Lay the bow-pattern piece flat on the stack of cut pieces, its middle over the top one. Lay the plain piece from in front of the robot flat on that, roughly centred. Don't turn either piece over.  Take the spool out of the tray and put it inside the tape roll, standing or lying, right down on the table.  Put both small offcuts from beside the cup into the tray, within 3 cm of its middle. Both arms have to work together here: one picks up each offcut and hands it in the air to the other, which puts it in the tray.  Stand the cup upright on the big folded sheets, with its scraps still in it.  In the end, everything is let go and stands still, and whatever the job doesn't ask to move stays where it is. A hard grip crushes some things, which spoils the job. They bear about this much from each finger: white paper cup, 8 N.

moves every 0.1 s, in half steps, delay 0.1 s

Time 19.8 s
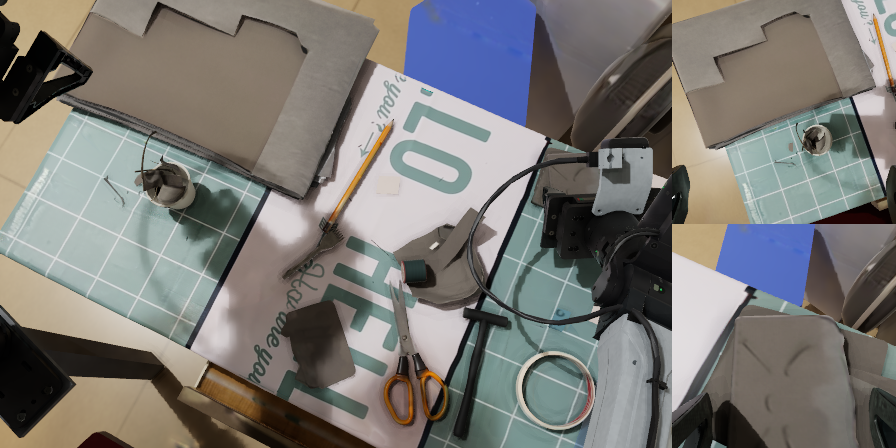C577 R574703308496574568600501505079 L443631320535588533571499430098

R500392500
R501374502
R498374497
R459410472499496498513
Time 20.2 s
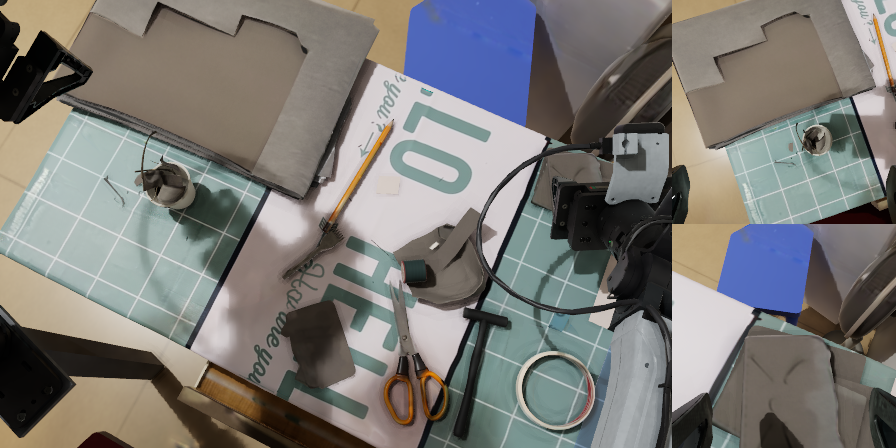C577 R575692309496573568600501505079 L443631320535588533571499430098

R424456448496492501513
R387492422494490502506
R374468438507486496500
R371442457519484489500
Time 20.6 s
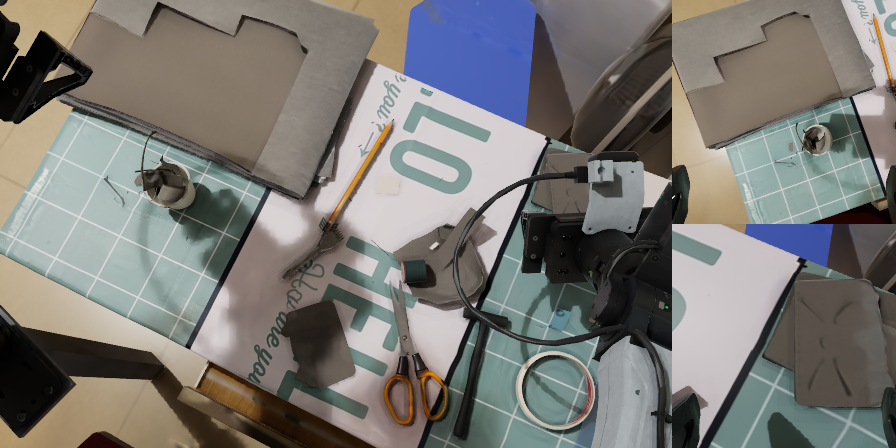C577 R563695296490580560600507507092 L443631320535588533571499430098

R381428467525486488500
R387434466524490489500
R388446460522490493500
R386456454520492494500
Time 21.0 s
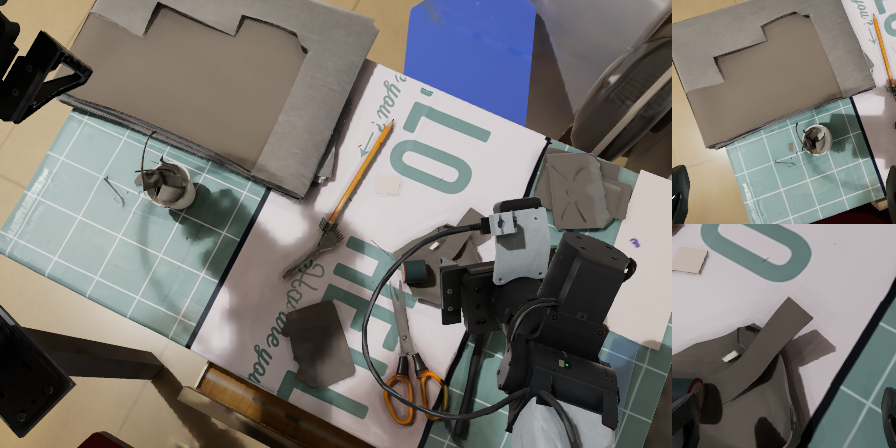C577 R541695286485579560598505518092 L443631320535588533571499430098

R384462451518492495500
R384462451518492495500
R384462453518492495500
R384466453517492496500
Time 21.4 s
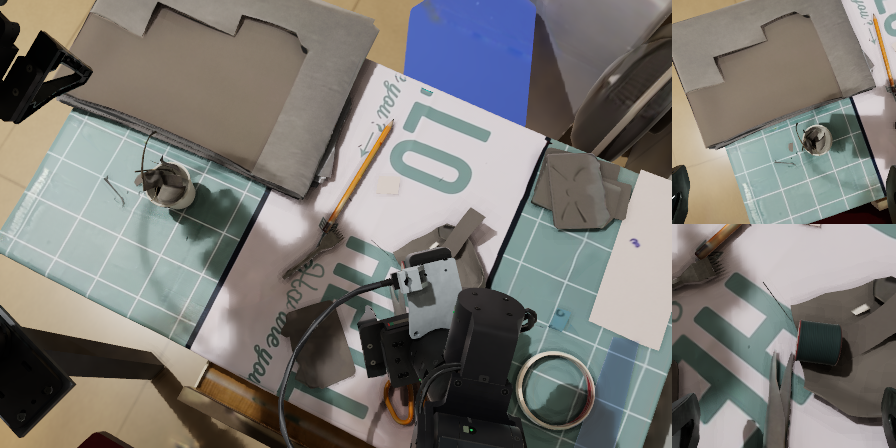C577 R520697273481578559596504526092 L443631320535588533571499430098

R384470451515494497500
R404490462513496498500
R422510471514500500500
R458522492514504500500
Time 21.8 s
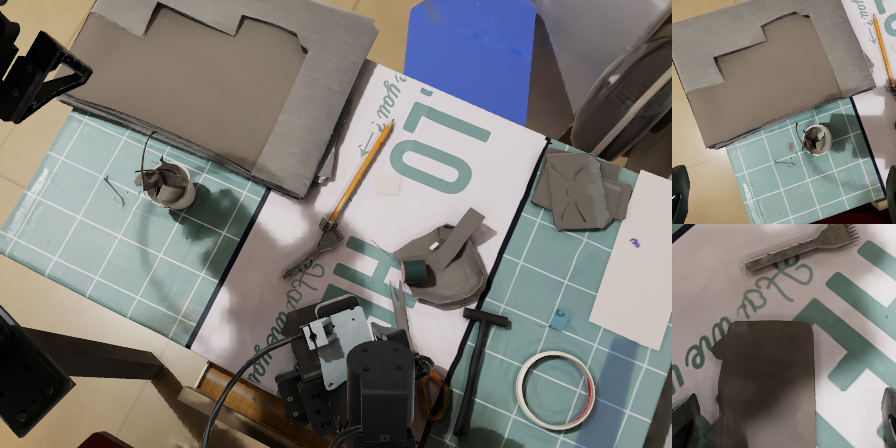C577 R499700262476578558594503535092 L443631320535588533571499430098

R483526507514508500500
R499508520514508500500
R502494521512506499500
R503484515509504499500
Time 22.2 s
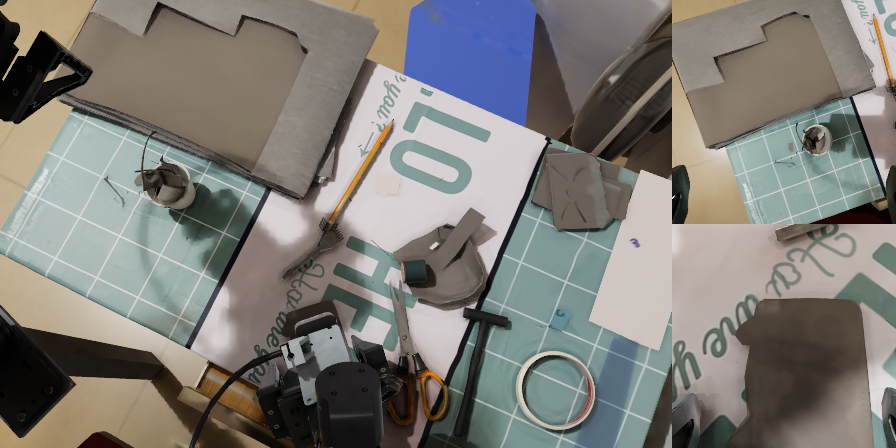C577 R496706261477576561594501534092 L443631320535588533571499430098

R501486509506504498500
R500488507
R502488506
R499490506
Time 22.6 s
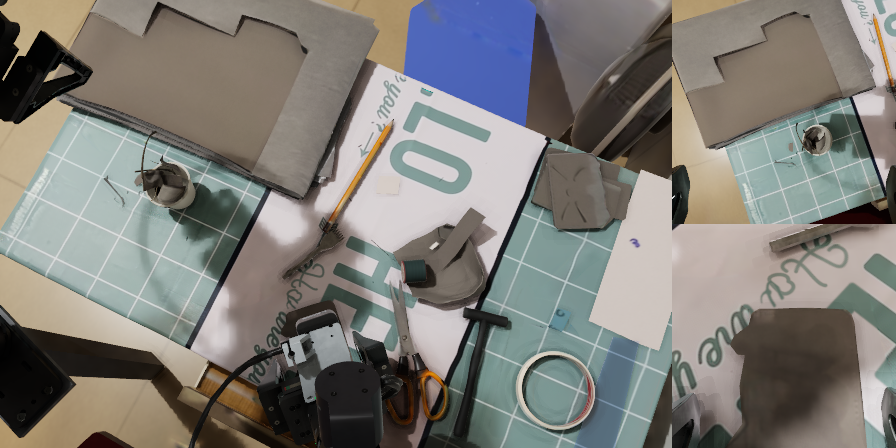C577 R496705262478575562594500533092 L443631320535588533571499430098

R498490504
R498490504
R499490503
R499490503
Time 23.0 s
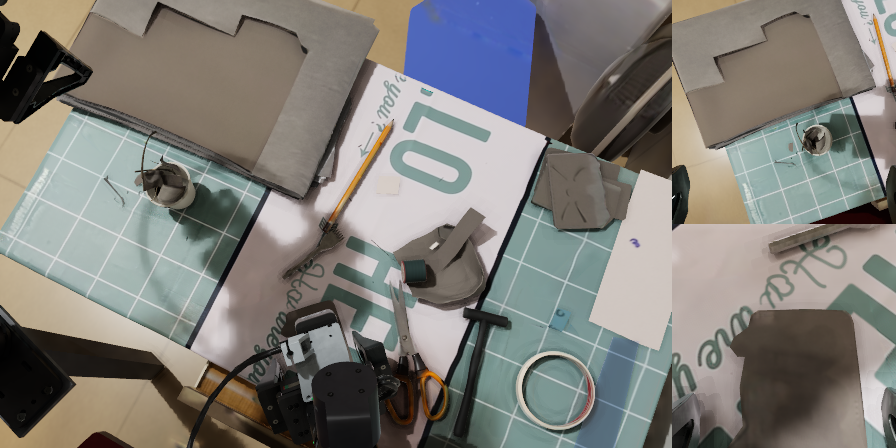C577 R496705262479575563595500532092 L443631320535588533571499430098

R499490503
R499490503
R499492503
R499494503
hold
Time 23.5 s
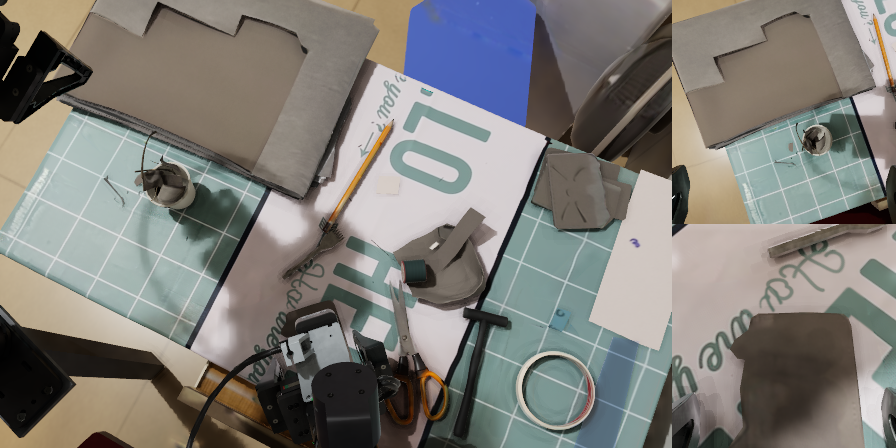C577 R496704262479575563595500532092 L443631320535588533571499430098

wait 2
R503502501
R507508500501498502500
R507518500
R503530498
R504534495
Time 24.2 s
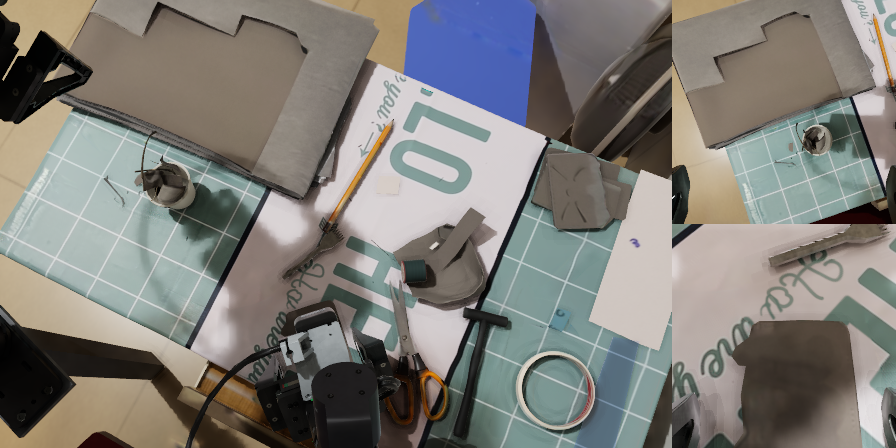C577 R496703263478573565595499532092 L443631320535588533571499430098

R504536492493498500500
R505532489493498500495
R505528489493498500495
R505528489493498500490
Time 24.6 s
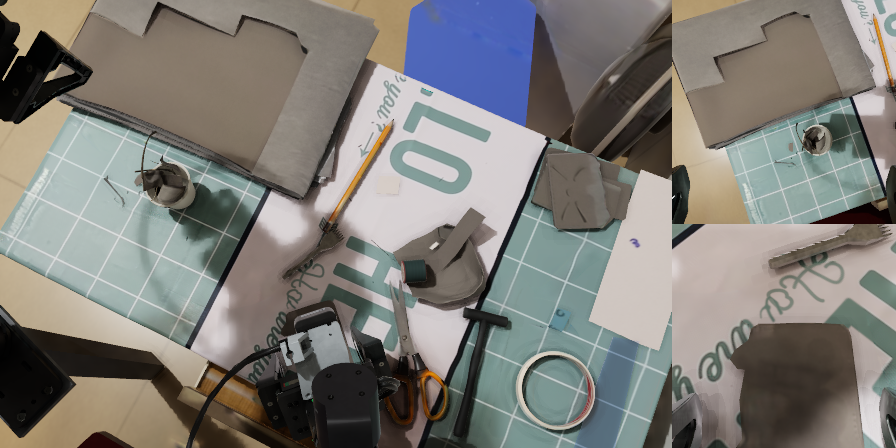C577 R496704263478572566595499532089 L443631320535588533571499430098

R505528489493498500490
R503526491493498500490
R502518492496498501490
R502514492496498498490
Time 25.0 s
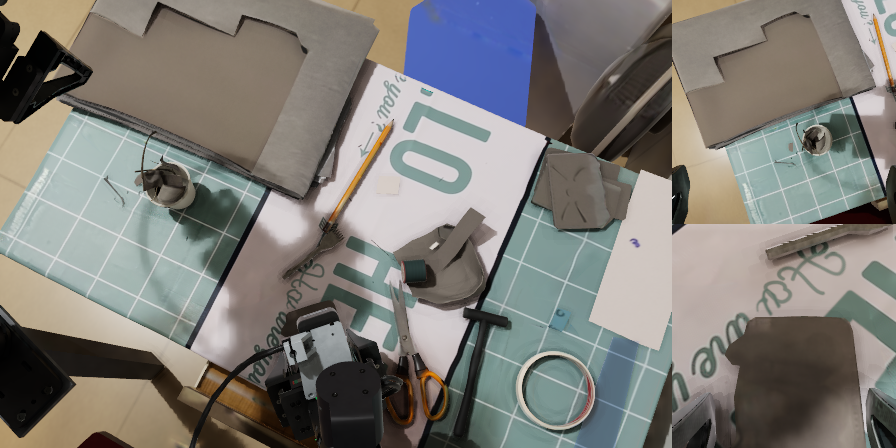C577 R496706263477573565594500533074 L443631320535588533571499430098

R502514489494500499490
R502514489494500499490
R503514491494500499495
R503514491494500499495
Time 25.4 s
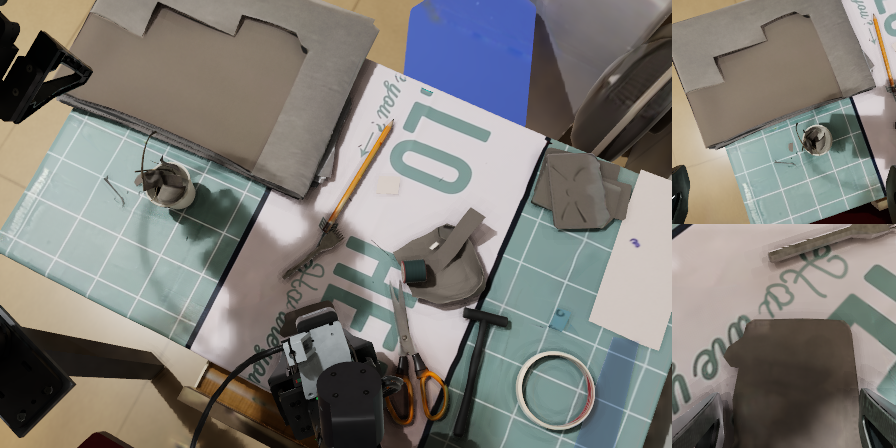C577 R496706263477572565594500534069 L443631320535588533571499430098

R503476491494500499495
R502438489494500499505
R503400491494502499500
R502368499
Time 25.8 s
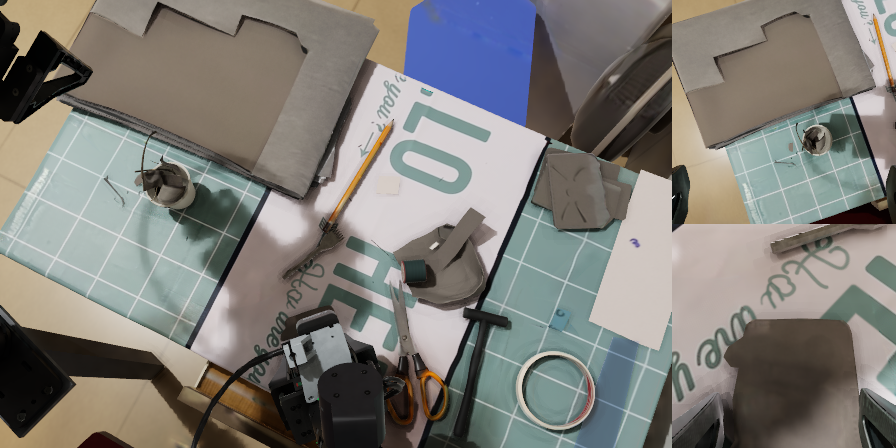C577 R496705261477575562594501534069 L443631320535588533571499430098

R540380541507508500500
R578412565512514499500
R616454581507520500500
R626476586506520501500
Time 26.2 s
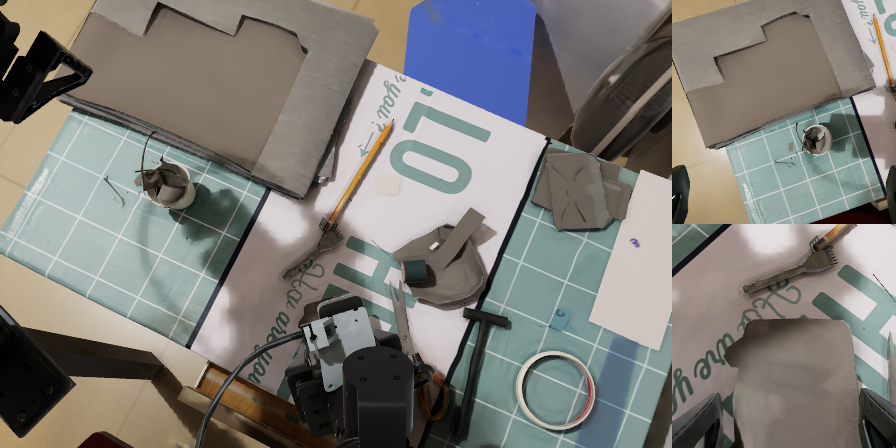C577 R505693265481576562596501528069 L443631320535588533571499430098

R622474594508516502500
R622462601513514501500
R622452605514514500500
R625452606514516500500
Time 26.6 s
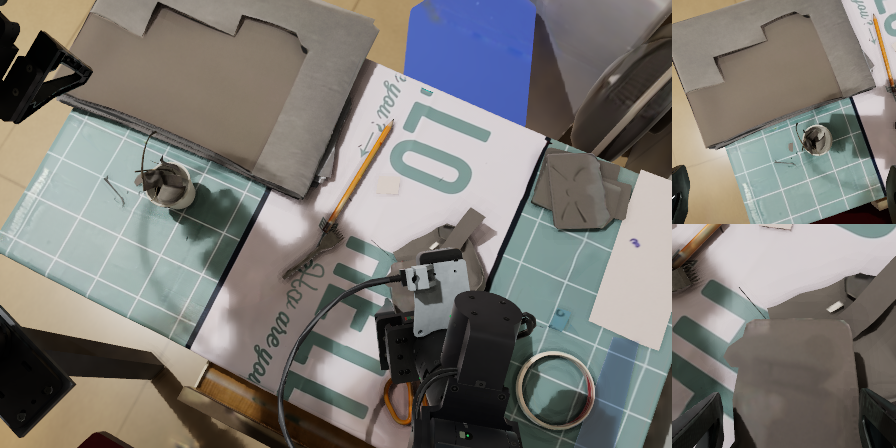C577 R528696277490578562599501514069 L443631320535588533571499430098

R625456601513516498500
R625462599512516499500
R626464596510516500500
R627462595510518500500
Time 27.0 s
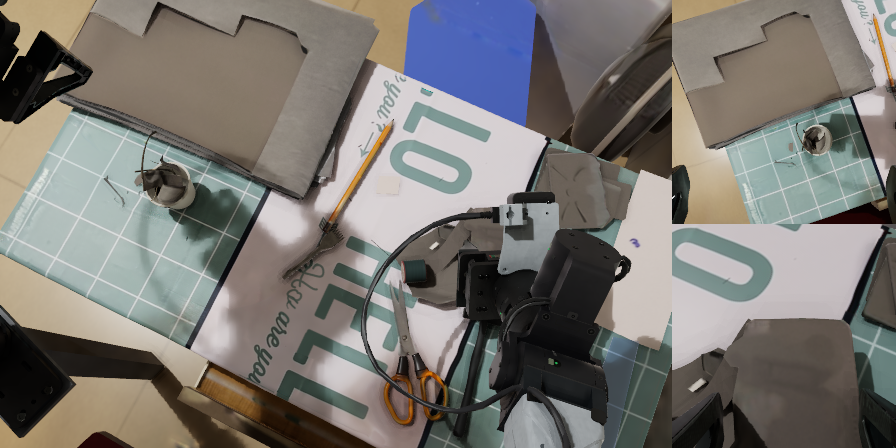C577 R550696292498577564600501503069 L443631320535588533571499430098

R621464589509518499500
R614466582507518500500
R575484558506512501500
R541502532504508502500
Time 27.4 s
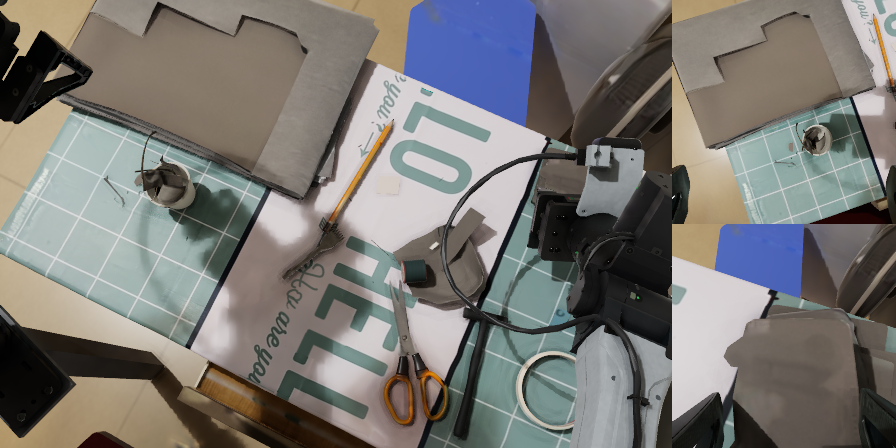C577 R571696306504575566600500494069 L443631320535588533571499430098

R510500510
R500482514506504501500
R502462521511504498500
R503454522512504497500
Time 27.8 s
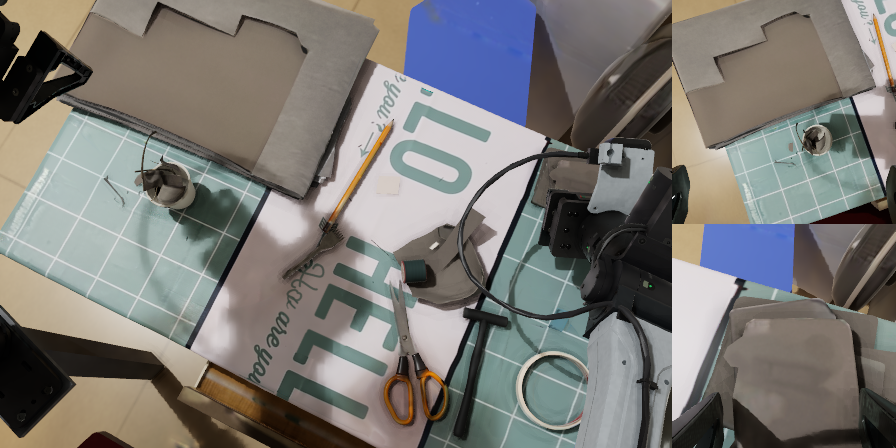C577 R574702306504578563600502492069 L443631320535588533571499430098

R501454523512502497500
R501454523512502497500
R506454523514502495500
R505460518511502495500
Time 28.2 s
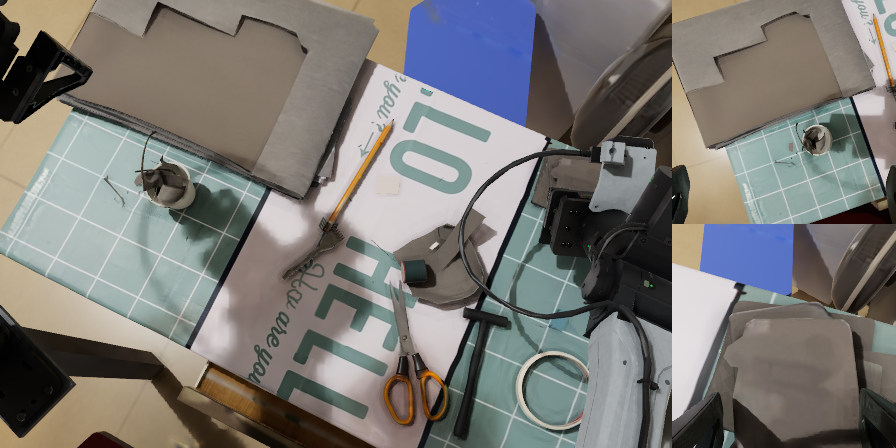C577 R574700307504577564600502491069 L443631320535588533571499430098

R505470514509502496500
R502472511508500497500
R501474509505500497500
R500478507
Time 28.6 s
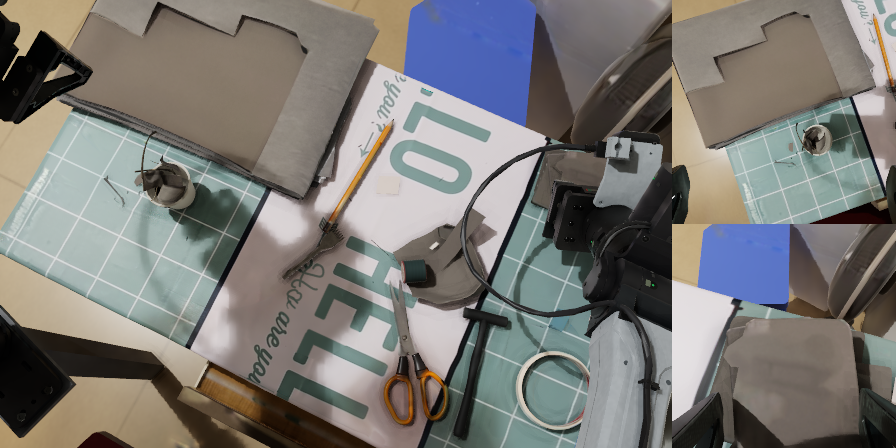C577 R575699308506575566599501490069 L443631320535588533571499430098

R499482503
R497490499
R496494498
R496494498
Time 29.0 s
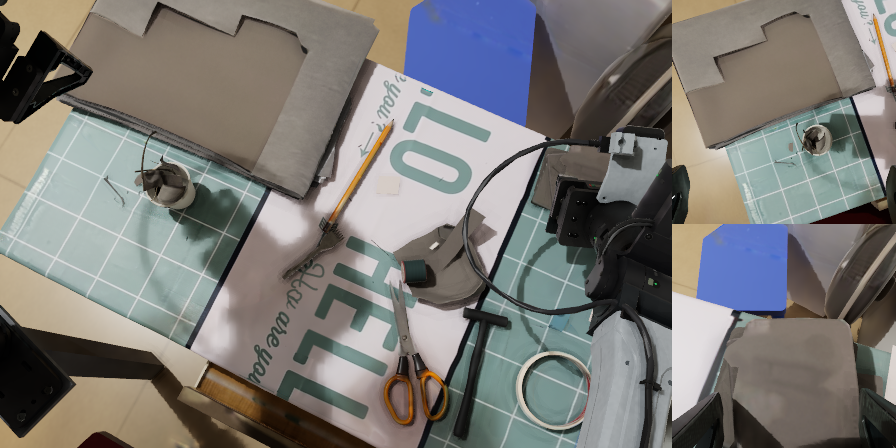C577 R576697309507574567599500490069 L443631320535588533571499430098

R496494498
R498496497
R498500497
R499506496
R499510496
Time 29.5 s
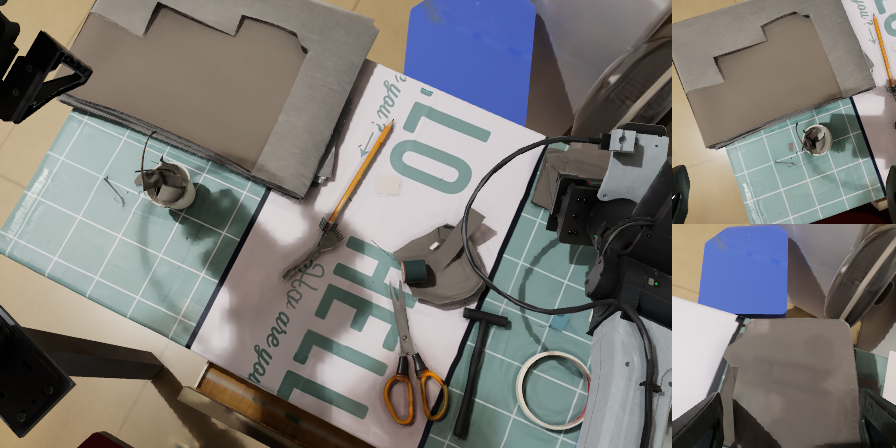C577 R575695309507573568599500490069 L443631320535588533571499430098

R499510496
R499508496
R501508497
R501508497
R502518499 L507522488492482503476
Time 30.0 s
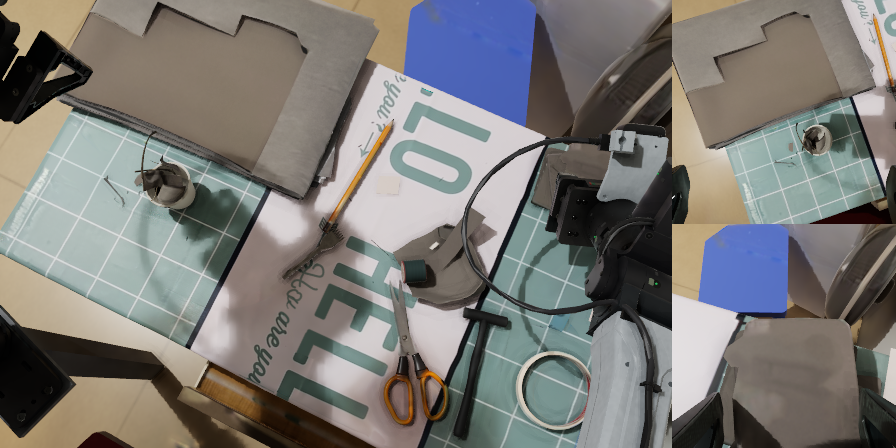C577 R575695309507574567599500490069 L443631320535588533571499430098

R502528499 L513546477484464508476
R504540499 L521572464476444511486
R506550501 L517580462473426514500
R507548503 L517586464480412513500
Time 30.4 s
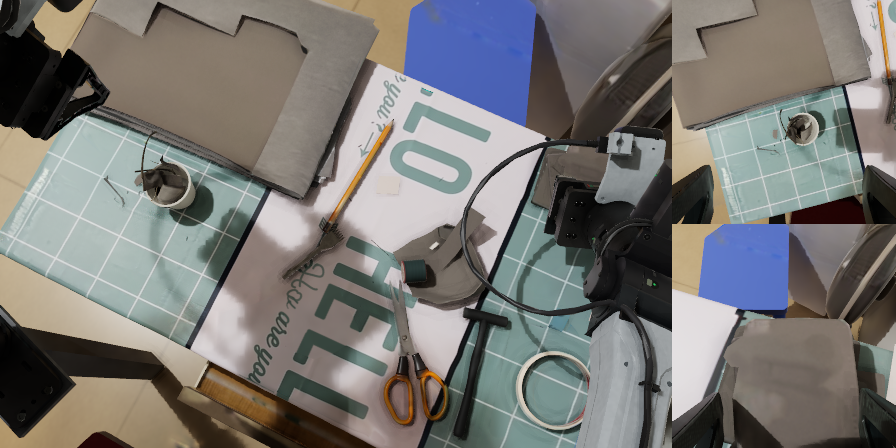C577 R575697309507574567599500490069 L447638315527592528579496438074

R505550504 L516590467488404515500
R504550502 L517596464500400517500
R506546501 L518596466510398518500
R506544501498500501517 L520596469527400511500
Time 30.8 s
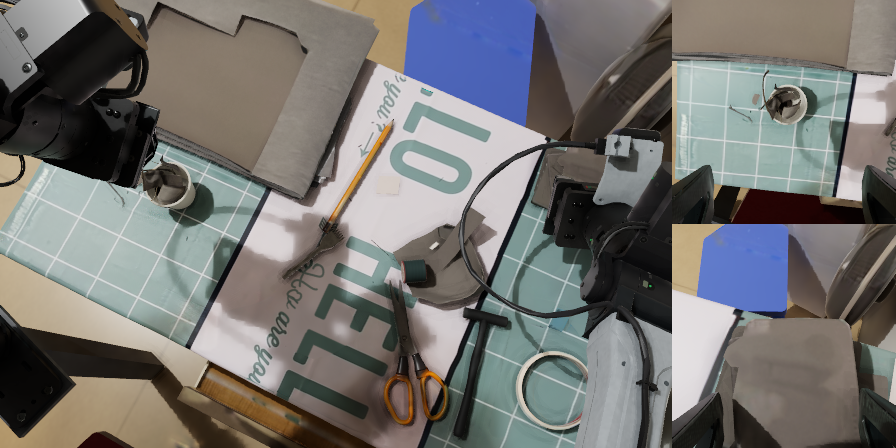C577 R575698309507573568599500490069 L452653305506596526596501471074

R504544499498500501517 L519594470541402506500
R502516499497500502510 L517592479554408497500
R503490498 L517590486562410492500
R501458497 L505588511554430490500
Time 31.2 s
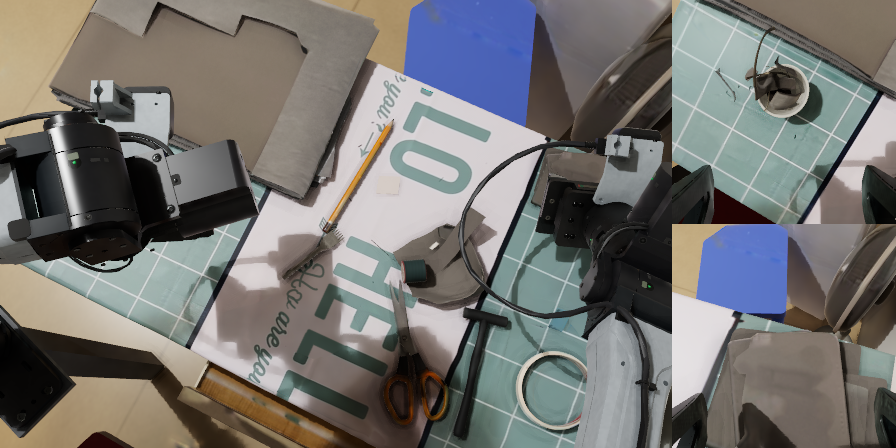C577 R575698309507573568599500490085 L457671297488592538599509511074

R503432501 L497586531544448490500
R499420498 L487566545530468491500
R498416494 L487550548521480495500
R459450472487496502495 L490526538515490497500
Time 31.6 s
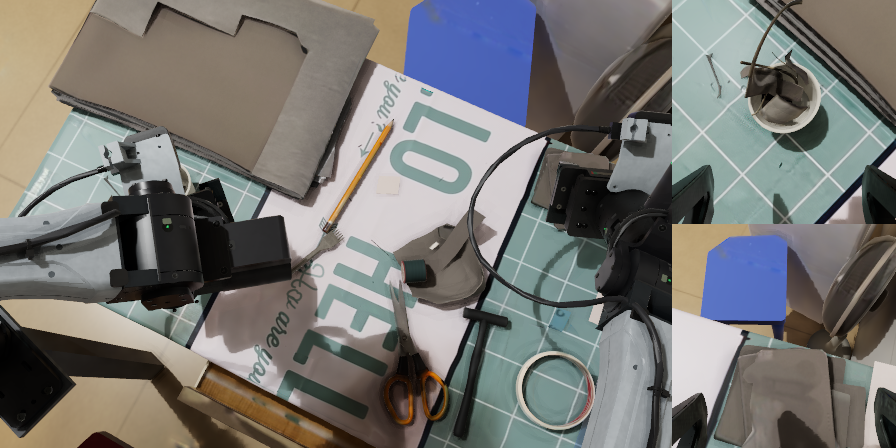C577 R576687310507573568599500490085 L458685298480585549594502535074

R421484452475492502495 L491512526511494502500
R381514428462488504490 L488502515508498504500
R357510425460482501490 L485500510507500507500
R353502423461482500490 L480500509507498510500
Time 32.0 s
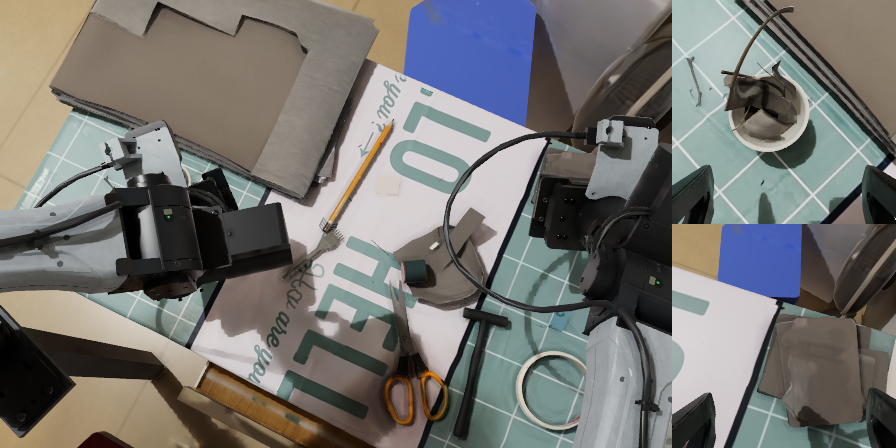C577 R564685303503581559600500493074 L459687301483584551593496537074

R361498420462484497490 L477500509505498511500
R369500415460486498490 L480500506505498511500
R373506412457488498490 L481500504502500511500
R388530417460490498490 L486502500501500509500
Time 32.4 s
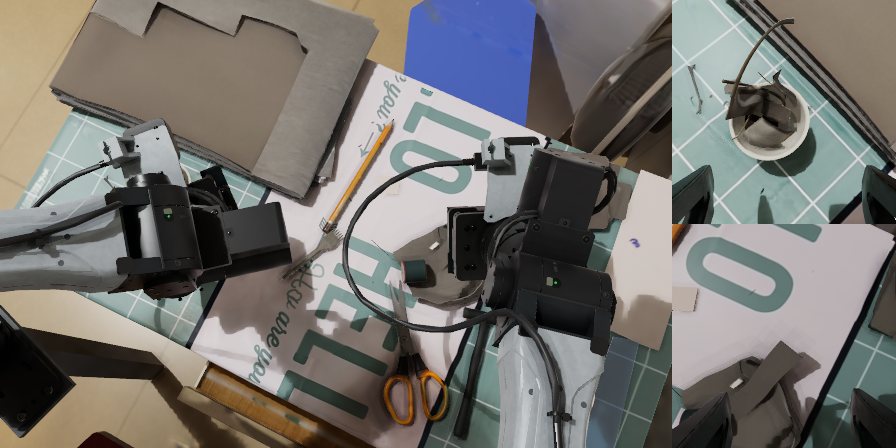C577 R540685293498590543600499506059 L458687302481583553593497538074

R403550421463494499490 L490500500
R442562440473500499490 L494500499
R477562462483504500492
R499534484494506499500
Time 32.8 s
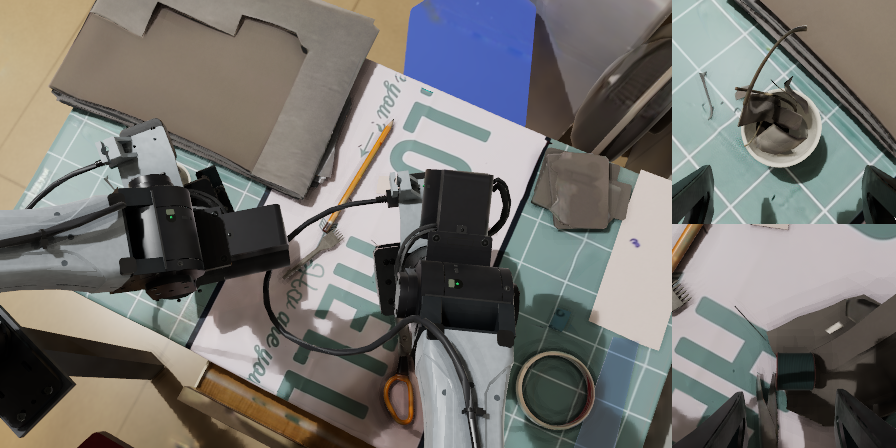C577 R523693283495596527599501513044 L456687302479582553593500538074

R511512498502506499500
R509500503
R508496502
R507496500
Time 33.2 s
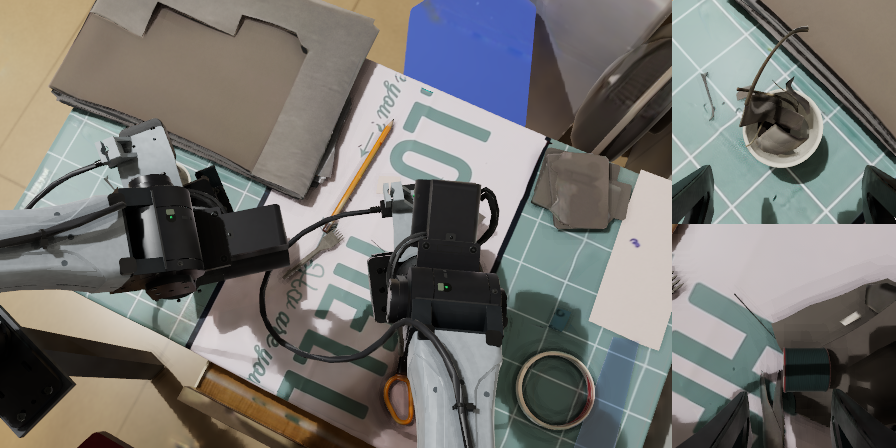C577 R522697282496596526599501513042 L456687302478582553593500538074

R508496497
R507496496
R507496496
R505496497
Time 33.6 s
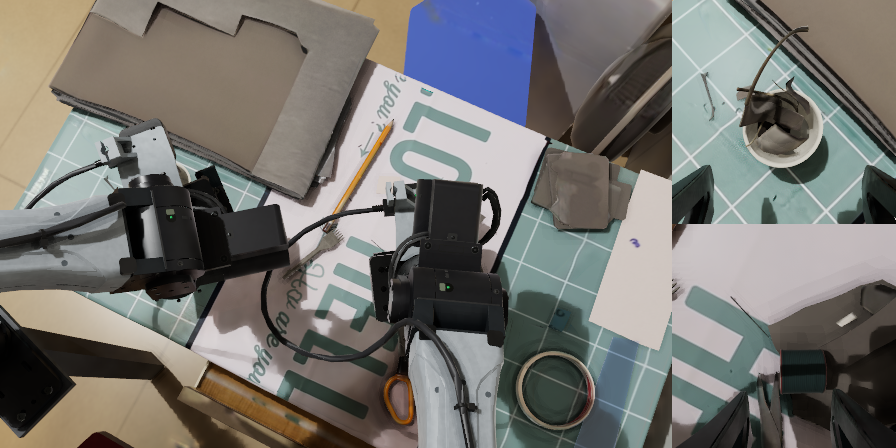C577 R523697282496596526599501511042 L456687302478582553593500538074

R502496499
R499496498
hold
hold
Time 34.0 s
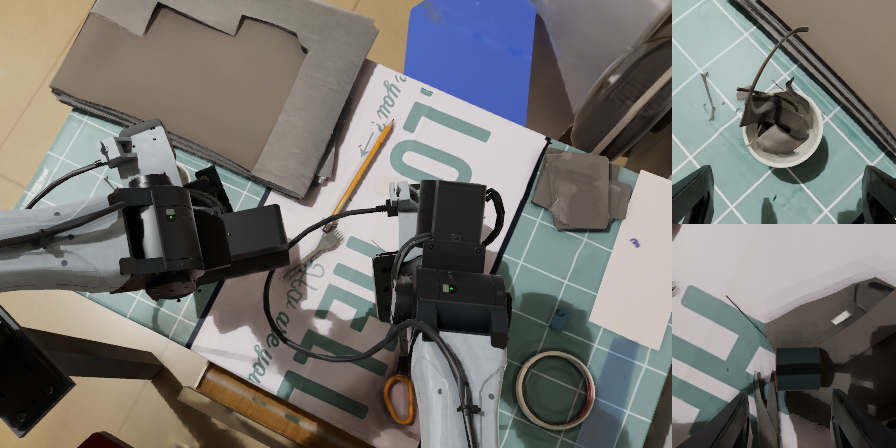C577 R523696282497596527599501511042 L456687302478582553593500538074

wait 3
R504512499
R509520499
R509528503
R508534509
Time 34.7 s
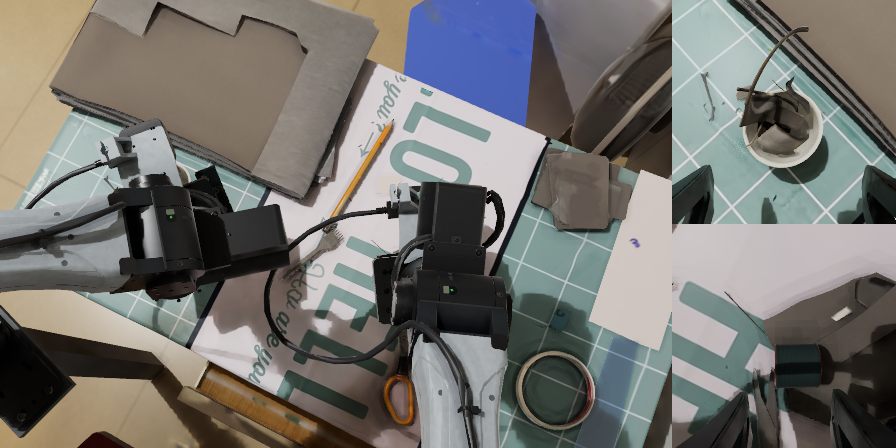C577 R524697281497597526599501510042 L456687302478582553593500538074

R506540515
R502550518
R502548513
R501548509
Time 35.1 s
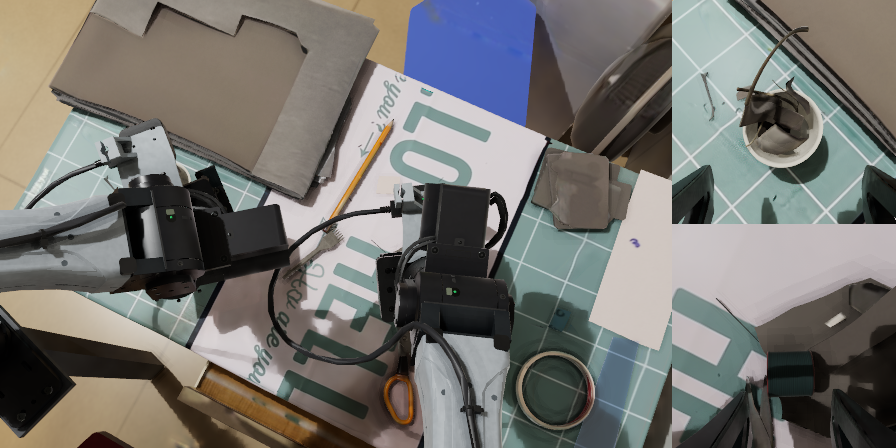C577 R525698283497596528600500510042 L456687302478582553593500538074

R501544504
R499542503493500500500
R501542502493500500500
R501542502493500500500
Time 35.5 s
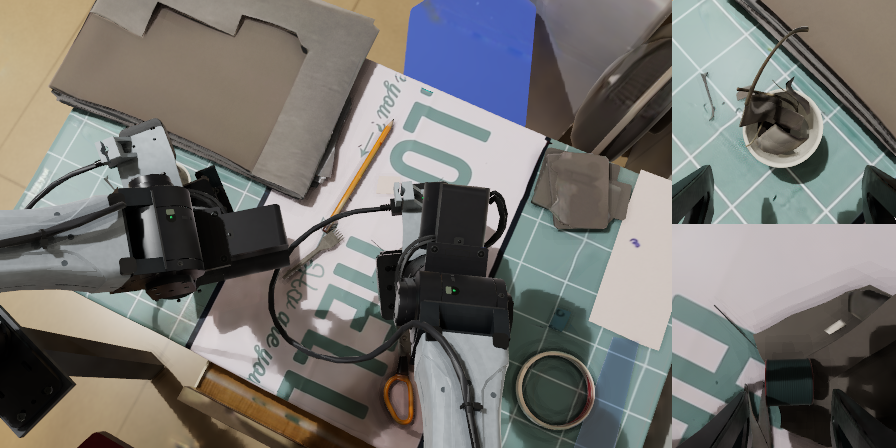C577 R525699283497596528600500510042 L456687302478582553593500538074

R499532503
R499512506
R500496510
R500490510
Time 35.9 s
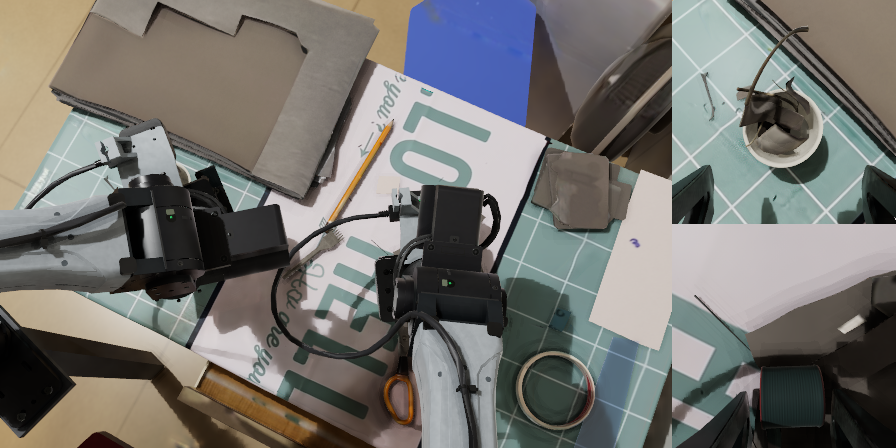C577 R525705282497597524600501510042 L456687302478582553593500538074

R500492507
R499494506
R498498501
hold
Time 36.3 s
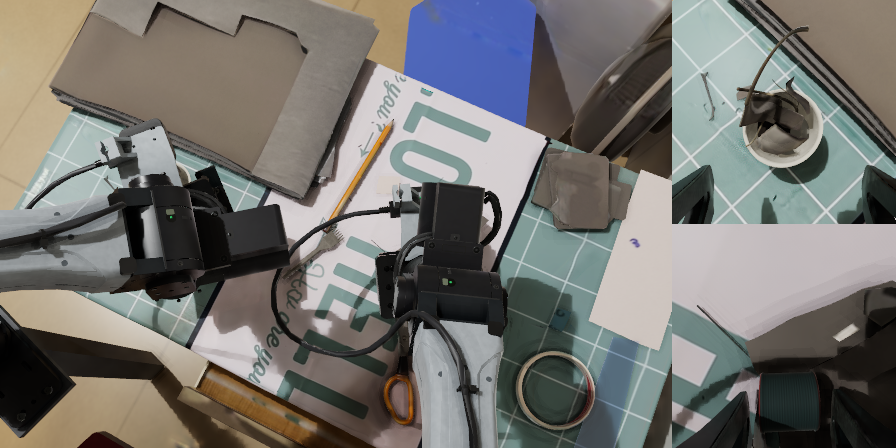C577 R525704283497597526600501510042 L456687302478582553593500538074

hold
R501500497500500500495
R501500497500500500495
R499500498500500500492
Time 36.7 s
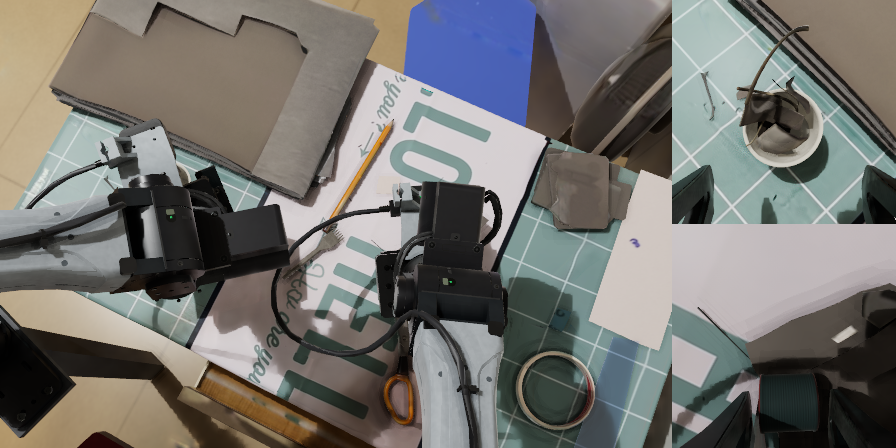C577 R525704284497597526600500510038 L456687302478582553593500538074

R499500498500500500492
R501500497500500500492
R501500497500500500492
R499500498500500500492
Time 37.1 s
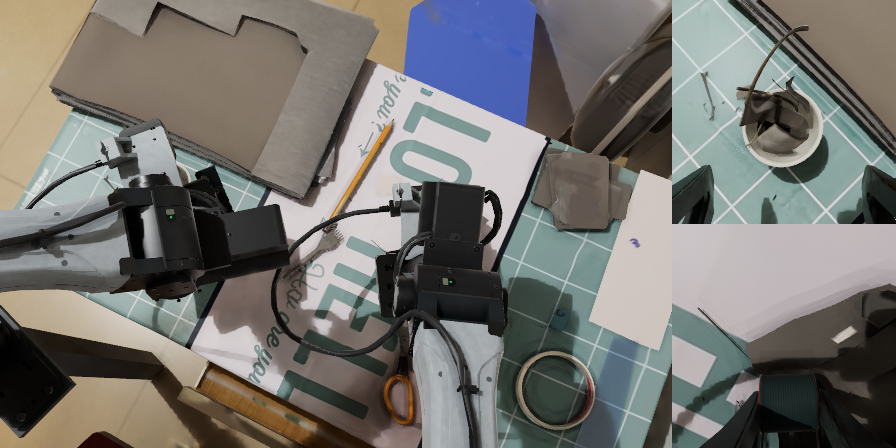C577 R525704284497596526600500510027 L456687302479582553593500538074

R498500497500500500492
R501502497498500501492
R501502497498500501495
R501500497500500500495
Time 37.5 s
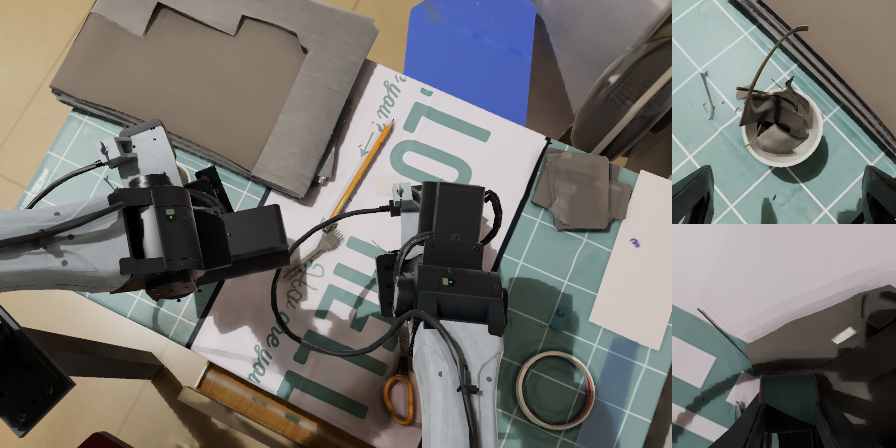C577 R525704284497596526600500510023 L456687302479582553593500538074

R498474497500498500506
R499448496
R499422496
R501396497
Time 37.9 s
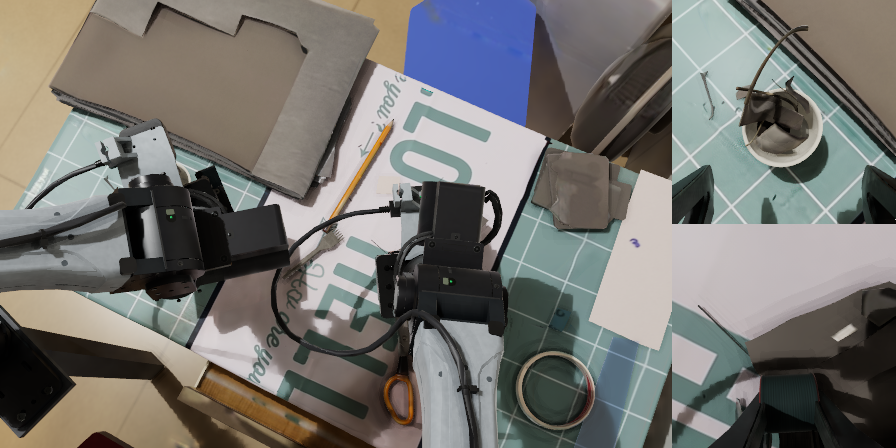C577 R525703283497597525600501510023 L456687302479582553593500538074

R499380503
R499376498
R522408473
R547444444
